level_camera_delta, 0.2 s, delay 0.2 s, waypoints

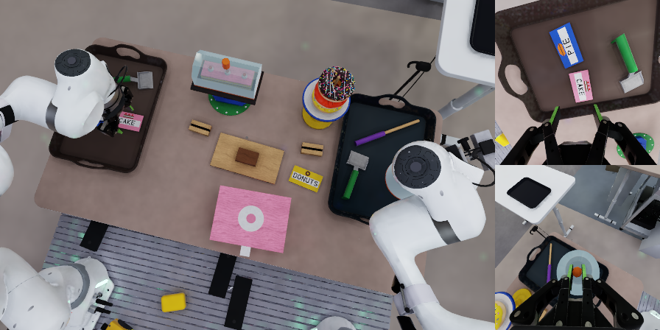R 459 801 175, 55 82 18, 31 0 -95, 22. L -372 964 357, -5 100 2, 37 0 93, 73. Camera 1048, 0 98 22, 100 0 0

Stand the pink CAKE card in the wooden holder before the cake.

R500500500500500500478 L490511514499490497499
